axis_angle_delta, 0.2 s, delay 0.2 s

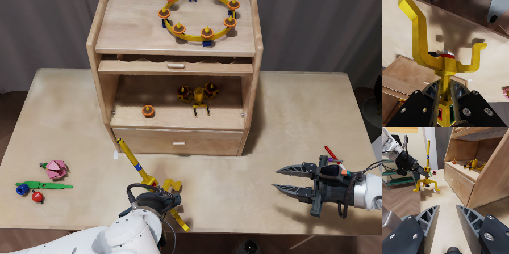R 363 -263 166, 31 85 -42, 94 -34 0, 35. L 351 43 122, 67 -4 -74, -24 94 -26, 18. Camera 94 -45 861, 52 -1 -85, -1 -100 0

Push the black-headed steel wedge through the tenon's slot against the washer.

right position: -0.1 0.0 0.0; rotation: 0.05 -0.21 -0.98 0.1; gripper: 3.6
left position: 0.6 0.3 -0.4; rotation: 0.88 -0.24 0.41 6.7; gripper: 0.0
